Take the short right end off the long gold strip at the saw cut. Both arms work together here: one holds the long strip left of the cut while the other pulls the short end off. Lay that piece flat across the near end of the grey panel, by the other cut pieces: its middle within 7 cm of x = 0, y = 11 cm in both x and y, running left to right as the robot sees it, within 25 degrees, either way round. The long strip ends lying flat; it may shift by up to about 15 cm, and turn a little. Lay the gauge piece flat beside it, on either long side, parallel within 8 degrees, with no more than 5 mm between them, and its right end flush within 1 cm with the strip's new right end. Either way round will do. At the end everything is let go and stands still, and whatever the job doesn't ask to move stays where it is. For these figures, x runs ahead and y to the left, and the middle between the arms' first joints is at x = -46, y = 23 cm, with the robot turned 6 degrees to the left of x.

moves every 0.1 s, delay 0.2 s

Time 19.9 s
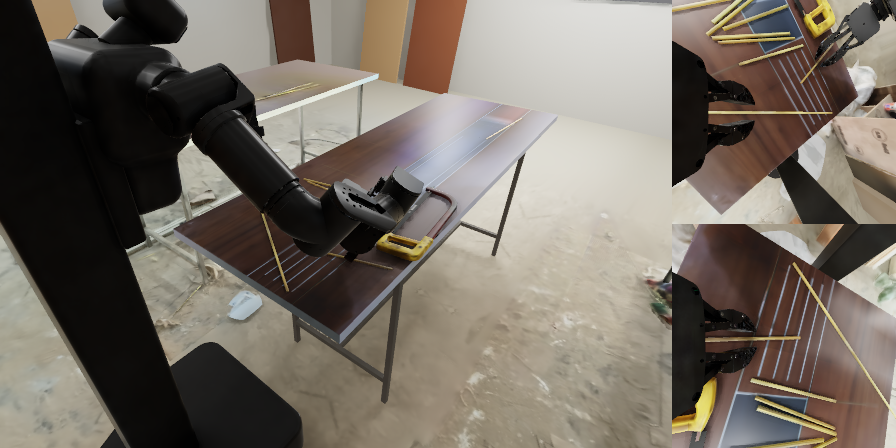C534 R511674467459590515535500594027e498591386 L445650511514590459406500467029e351595541

R499501499500500500482
R499501499500500500495
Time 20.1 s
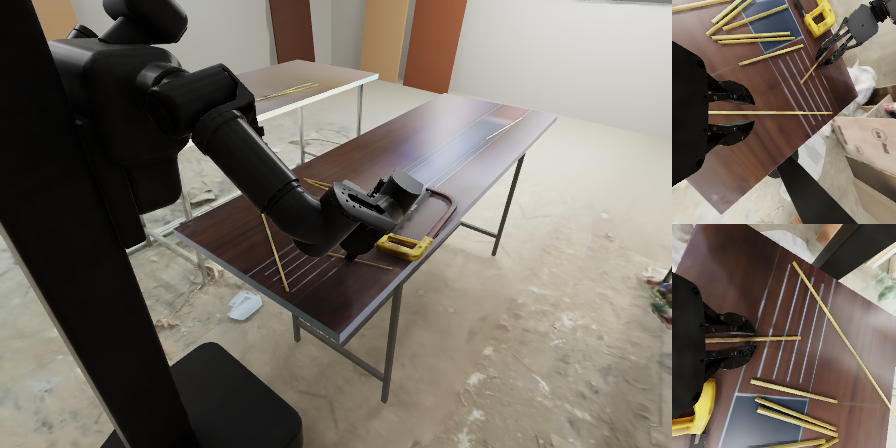C534 R511674467459590515536500593006e498592386 L445650511514590459406500467029e351595541

R499501499500500500495
R499501499500500500495
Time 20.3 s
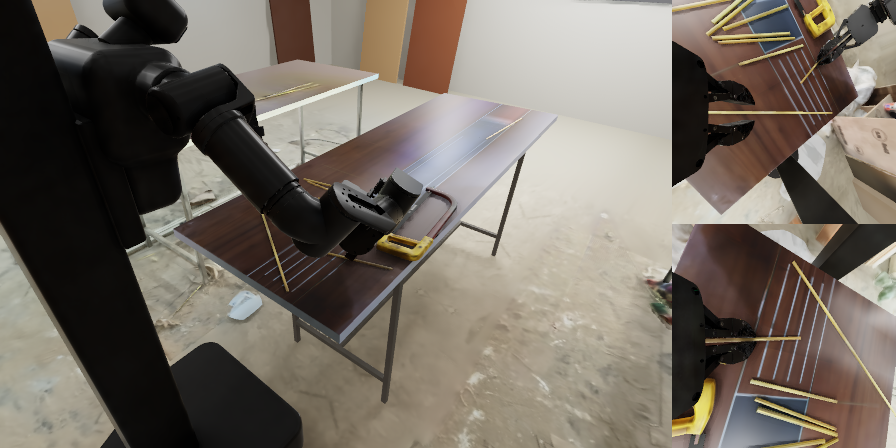C534 R511674467459590516536500593006e498591385 L445650511514590459406500467029e351595541

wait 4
R495491499
R491482499
R485478501501506500495
R479481501501512500495
